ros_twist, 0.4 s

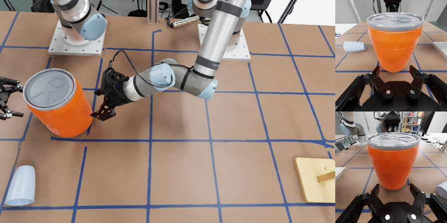R 462 -439 113, 0 82 -57, 100 0 0, 88. L 462 -211 115, 0 -82 -57, -100 0 0, 89. Camera 870 7 807, -49 7 -87, 2 100 6

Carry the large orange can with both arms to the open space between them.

right_twist: {linear: {x: -0.002, y: 0.035, z: 0.002}, angular: {x: 0.00, y: 0.00, z: 0.00}}
right_gripper: {position: 0.088}
left_twist: {linear: {x: -0.001, y: -0.039, z: 0.002}, angular: {x: 0.00, y: 0.00, z: 0.00}}
left_gripper: {position: 0.089}
